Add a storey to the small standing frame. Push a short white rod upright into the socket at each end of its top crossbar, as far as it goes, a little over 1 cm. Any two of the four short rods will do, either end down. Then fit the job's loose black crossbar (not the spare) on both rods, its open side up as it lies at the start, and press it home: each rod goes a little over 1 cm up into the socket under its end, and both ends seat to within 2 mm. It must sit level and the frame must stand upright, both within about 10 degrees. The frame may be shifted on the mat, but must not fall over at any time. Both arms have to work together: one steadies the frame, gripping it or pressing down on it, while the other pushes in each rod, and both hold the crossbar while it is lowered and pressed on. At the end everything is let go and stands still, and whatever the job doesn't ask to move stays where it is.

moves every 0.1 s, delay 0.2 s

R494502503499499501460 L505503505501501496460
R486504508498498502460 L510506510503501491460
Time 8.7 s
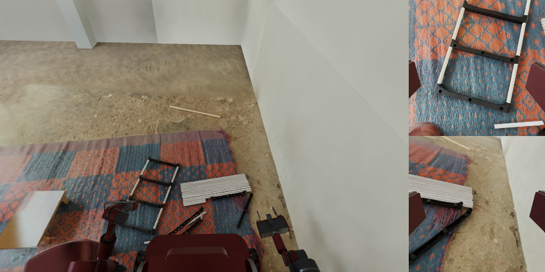C547 R608792364498536593595470513092e634789225 L396793378497584555600502501092e387796294

R472506515497496503477 L520513518506502482472
R461509520496493505489 L529520526508503475483
R451510524496490506500 L534524530507504469495
R445510526495487505500 L537525532506505465500
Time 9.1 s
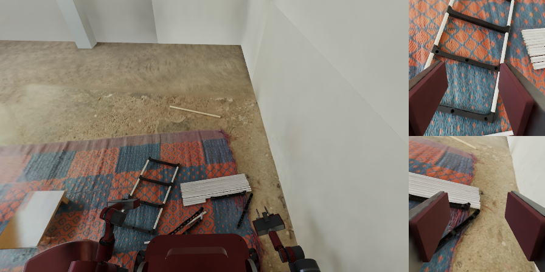C547 R598795369490540591594475521046e633793234 L404798386519576562597478497040e389798288

R444507524495484503500 L536522530501504464500
R445503523495482502500 L536519528496504464500
R443501521495477501500 L531512523489503467500
R441497521496473499500 L527508518484502470500
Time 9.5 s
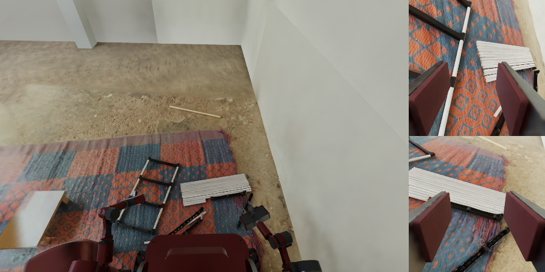C547 R574799379467546582588482545045e633797256 L420809399560554560572431491039e393799285

R443494517496470497500 L519504508479501477500
R445491513497467496500 L511502499474500483500
R451489507498466494500 L504503487472497490500
R454489502498467492500 L499507477469496496500
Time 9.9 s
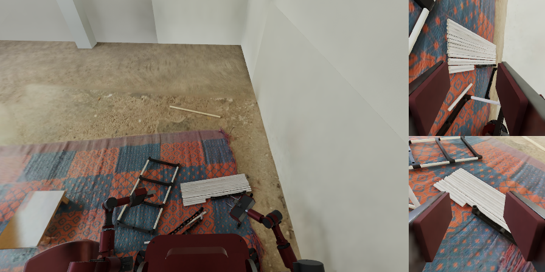C547 R548799385436553556557483580045e636794286 L429813402578545543541411518039e392796295

R456491497497467492500 L494513468469494500500
R456492492497467492500 L490517461469491502500
R458496489497470492500 L488521454469489504500
R457500485497471492500 L486524450469488506500
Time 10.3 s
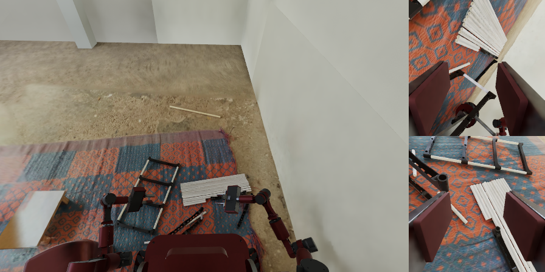C547 R530797383425564518508482598045e630784315 L426817389576560526533430564039e391795297

R454503480496469492500 L484527447470486507500
R451506476494468492500 L483528445471485508500
R455508477494473493500 L483529444472484509500
R460508478494477494500 L483529444473483510500
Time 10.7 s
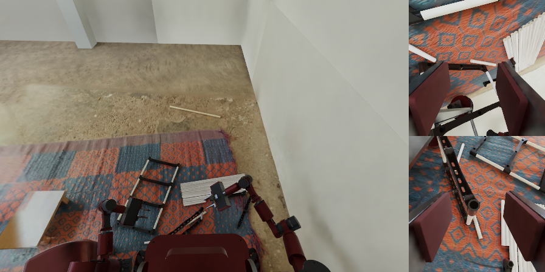C547 R512800374434572479460490591045e611774333 L419829365565576508521473594039e393798289

R472505484496485496500e451484510 L484526449477484509500
R482501490497491497500e465492502 L486522455480485508500
R492501495498495498500 L491515469486489505500
R496499498 L495509481493494503500
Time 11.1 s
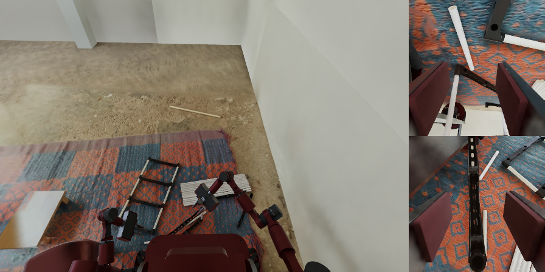C547 R500803367446574459439500579045e592766341 L411840343553585493496511599039e397800279

R499498499 L498505491497498502500
L501501498
hold
hold
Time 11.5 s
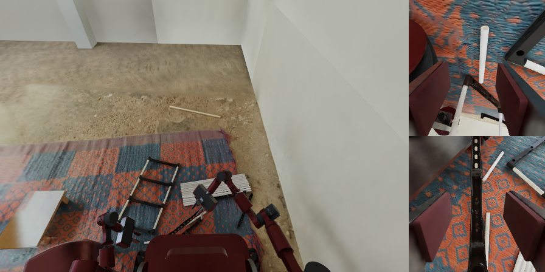C547 R499803366447574458438500578045e589766341 L409842338550586490490517598039e399801276

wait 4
R496504497 L502507501500500499491
R493508495 L504513501500499499491
R487514490 L507524500
R482520485 L510535500
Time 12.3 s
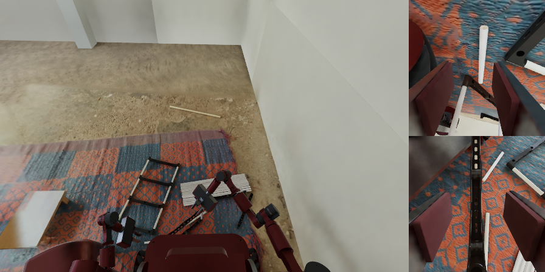C547 R498804366447574458438500578045e587766340 L410845339551585490490517598031e400801275

R485521486e486514485 L511537500
R489518490e487512486 L511537500
R492516494 L509527499
R496515497 L505517499
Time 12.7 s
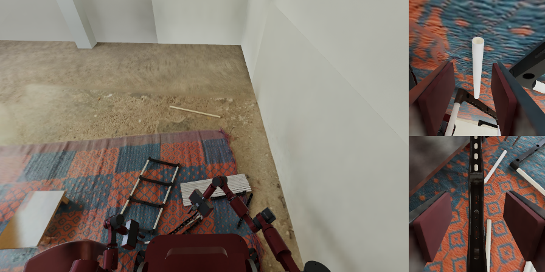C547 R492813360448574458438500578045e583770336 L415860339551585491489517598031e402802272

R498513498 L502511500
R499513498 L501507500
R499509499 L501504500
R499506499 L500503500
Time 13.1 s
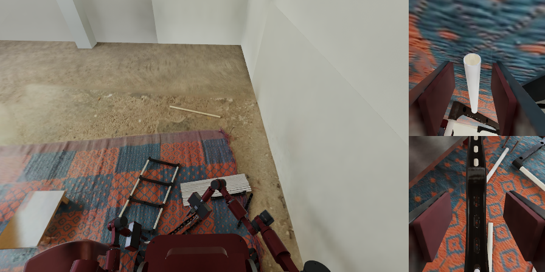C547 R490818360447574458438500578045e582772333 L416866339552585491489517598031e403802271

R499503500
Re496502496 L501500500
R500500500500500500460e497502496 L501499500500499500470
R500500499500500500460 L500500500500499501470
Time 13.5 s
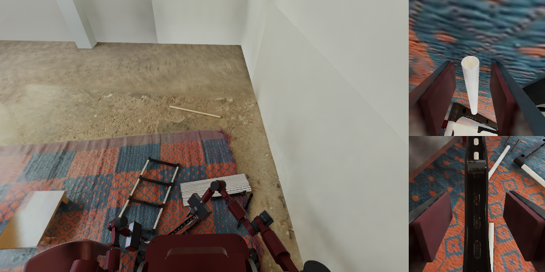C547 R490820360448574459438500578045e581773333 L416866339552585491490517598029e403802271

R500500500500500500481 L500500500500500500489
R500500500500500500481 L500501500500500500489
R500499500500500500481 L500500500500500500489
hold
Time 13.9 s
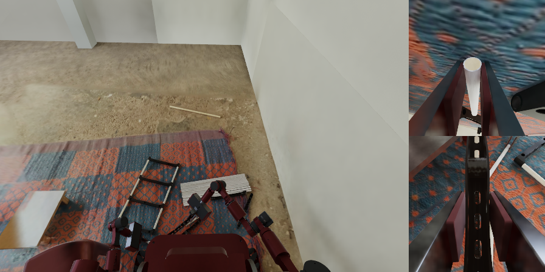C547 R490820359448574459438500578019e580773332 L416866338551585491489517598012e403802271

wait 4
L500495500
L500490500
L501481503501500499490
L501474505502501498490
R500498500 L503466516505502495490
R500497500 L505460526507503492490
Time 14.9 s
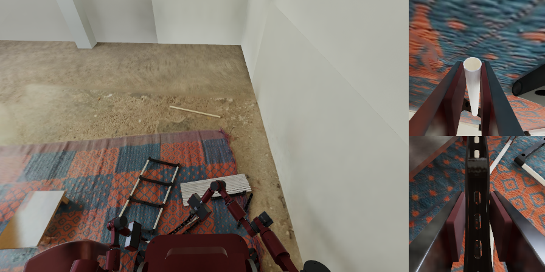C547 R490820359448574459438500578019e580773332 L416859339552585491490517598012e403802273

R501496499500502500490 L507456535511504488490
R503494498500504500490 L509455541515506486490
R506497496500507500490e509516485 L509456540517508487490
R507499495501510500490e512521480 L510456536517508487490
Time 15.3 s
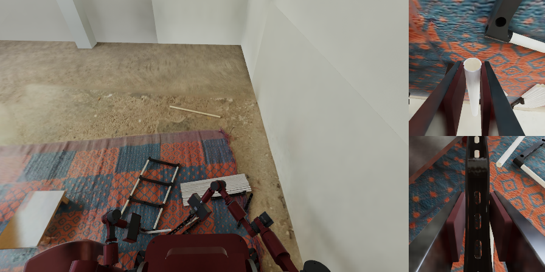C547 R490818359446574460440500580019e582775330 L420841353566575500498501600012e402800282

R508501494500511500490 L512452534521510488490
R509501495500511501490 L513449534525513488490
R509501495500511501490 L514449530527514489490
R509502494500511500490 L513448526529515491490
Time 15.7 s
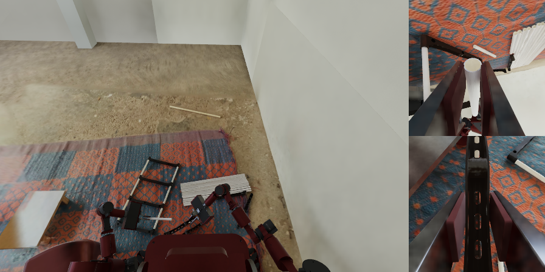C547 R494818356441574469454500589019e588782323 L425820368580560510513468594012e399797293

R506503495500508500490 L513453519529515493490
R504504497500504500490 L513458513528514495490
R502504499 L514460508529515497490
R500503500e504500501 L508479502516508499490e499497505
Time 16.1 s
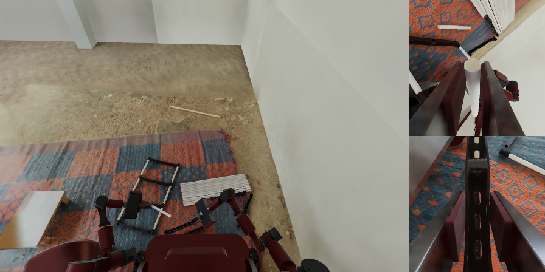C547 R496819354437574476465500594019e592787317 L431800377588545514526429566012e397794300

R499503500 L508479502517508498490
R500503500 L512470499528514498490
R500502500 L513470496530515499490
L514472492530516501490
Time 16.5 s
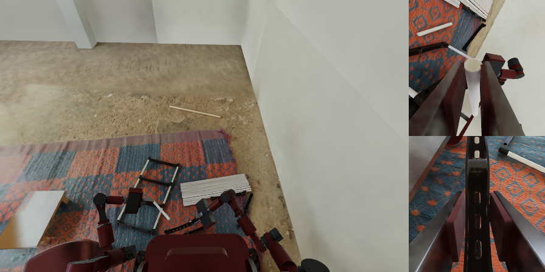C547 R497820355437574477466500594019e593788317 L435788378592538512533411531012e396792303

L515473488531517501490
L514476484532518501490
L514479481531518501490
L514483480529517501490
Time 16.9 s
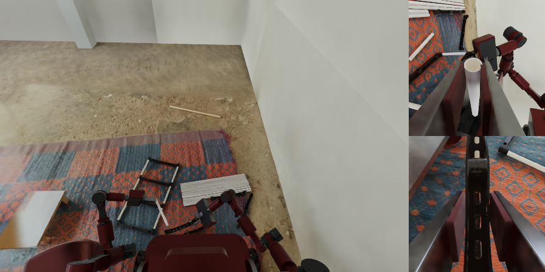C547 R497820355437574477466500594019e594788317 L442776373594535506535409476012e395791306

L513486479527517502490
L513487476528519502490
L513488473529520501490
L514490471528520501490
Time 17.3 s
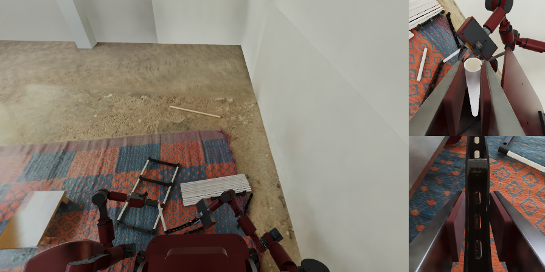C547 R497820355437574477466500594019e594788317 L448769363593537495524432430012e395790308

L514491470527521501490
L513493469526522500490
L512494469525522500490
L511496471522520500490
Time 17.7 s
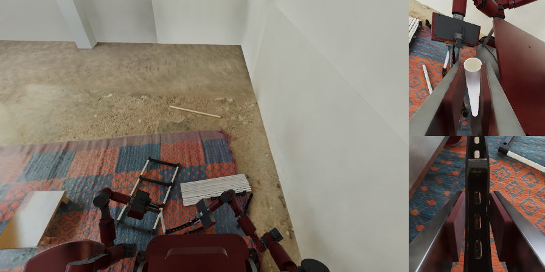C547 R497820355437574477466500594019e594788317 L453766350588543483497469405012e396789310

L510498474519517499490
L508502482513511499490
L505505489507507500490
L503505494503504500490
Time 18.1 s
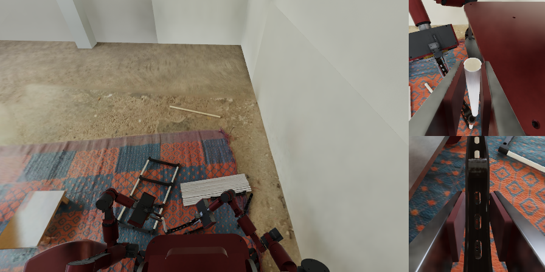C547 R497820355437574477466500594019e594788317 L458764340583549474472497404012e398789311

L502506498501502501490
L502505499
L501503500
hold
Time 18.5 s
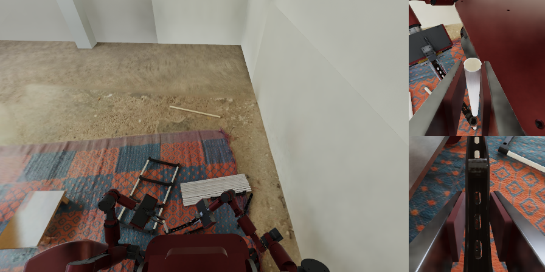C547 R497820355437574477466500594019e594788317 L459767338582551472468500405012e400790310

hold
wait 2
L496502502
L492503504499498499490
L492503505499497498490
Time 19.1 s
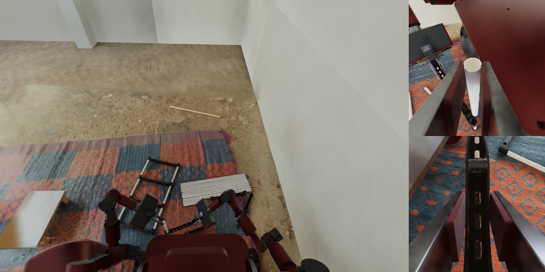C547 R497820355437574477466500594019e594788317 L459767338581551472467500406012e399790310

L491503505500497499490
L495505502
L500507500500502501490
L502507500
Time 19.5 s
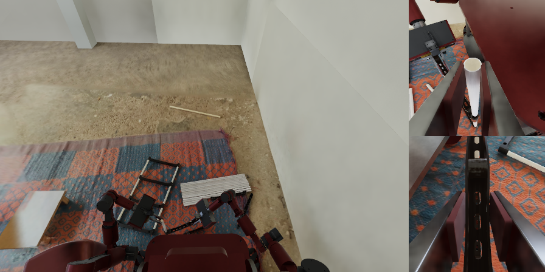C547 R497820355437574477466500594019e594788317 L456769340583549474470500404012e398791308

L502506500500502500490
L502505499
L501505499500502501490
L501505500
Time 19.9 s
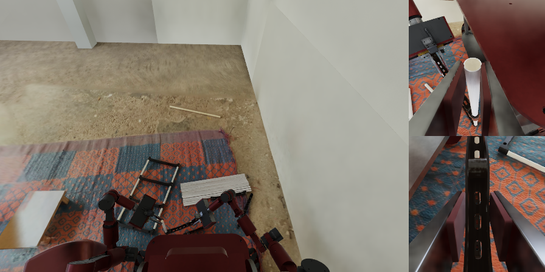C547 R497820355437574477465500594019e594788317 L456772340582550472468500405012e398791308

L501504500501502501490
L500506500
L500507500
L499506500
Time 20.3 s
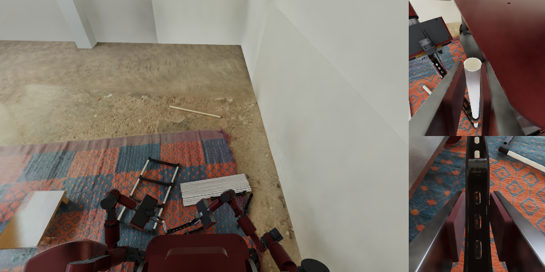C547 R497820355437574477465500594019e594788317 L457772340582550470466500406012e399791308

L498505500
L499505500
L499505500
L499505500
L499505500
L498505500
L498505500
L499505500
L499505500
L498505501
L498505501
L499505500
L499505500
L498502500
L498501500
L499494500
L499488500
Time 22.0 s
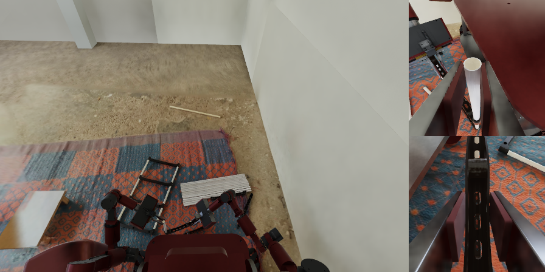C547 R497820355437574477466500594019e594788317 L458772340582549470466501406012e399791308

L502484499500501499490
L505480499
L505486498500501499490
L505492498
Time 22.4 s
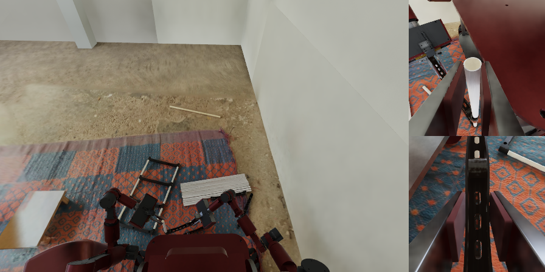C547 R497820355437574477466500594019e594788317 L457769340581550470465499406012e399789310

L504500499
L504506499500499501490
L503505499
L501503499500499500490
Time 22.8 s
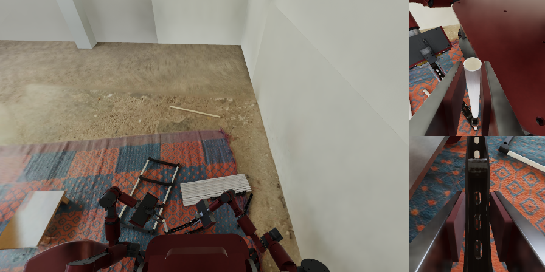C547 R497820355437574477466500594019e594788317 L459767339581550469465500406012e400788312

hold
hold
hold
hold
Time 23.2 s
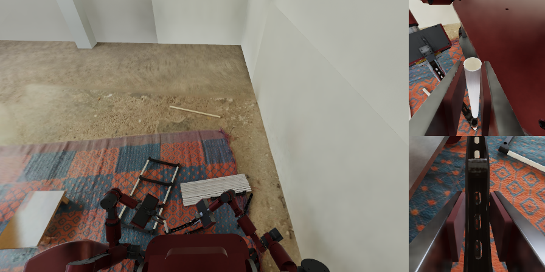C547 R497820355437574477465500594019e594788317 L459767339581551470466499406012e400789311

L496501502
L492502504500502499490
L492501504500503499490
L491501504499503499490
L495505502500501500490
L501507500501498501490
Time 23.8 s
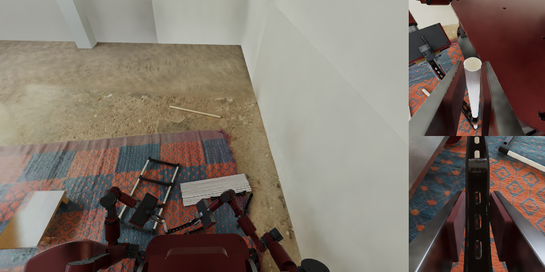C547 R497820355437574477465500594019e594788317 L457768340581549467462499408012e399789311

L502506500
L502506499500498500490
L501506499
L501505499500499501490
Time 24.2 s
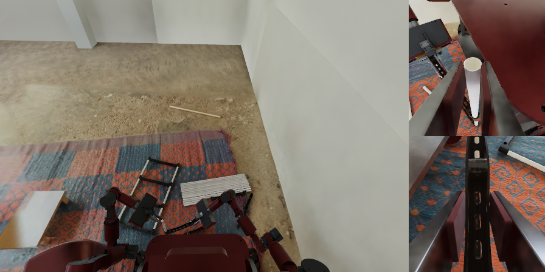C547 R497820355437574477465500594019e594788317 L456771340581550469465500406012e398790310

L502505500
L501505500500499501490
L500505499
L500507500
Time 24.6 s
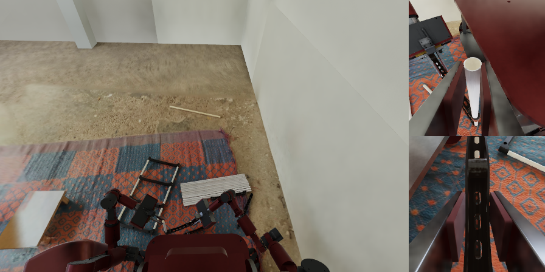C547 R497820355437574477466500594019e594788317 L457772340581551471466500406012e399791308

L500505500
L499503500
L499502500
L499502500
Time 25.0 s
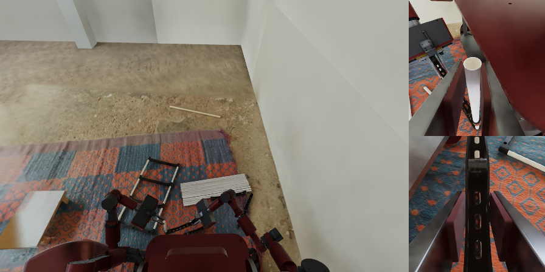C547 R497820355437574477466500594019e594788317 L458772340582549471466501406012e399791308

L498503500
L498503500
L499502500
L499502501
L498503500
L498503500
L499502500
L499502500
L498503500
L499501500
L499498500
L498494500
L499490500
L502484499500501498490
L504480498500502497490
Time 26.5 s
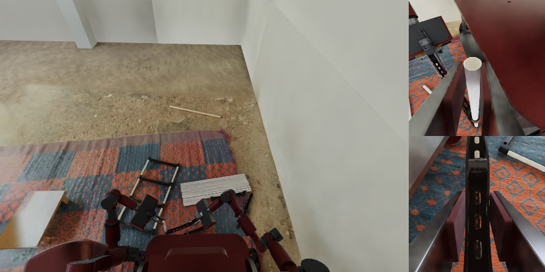C547 R497820355437574477465500594019e594788317 L458771340581551471466499406012e399790309

L504487498
L505495498500501499490
L504501498499499500490
L503506499
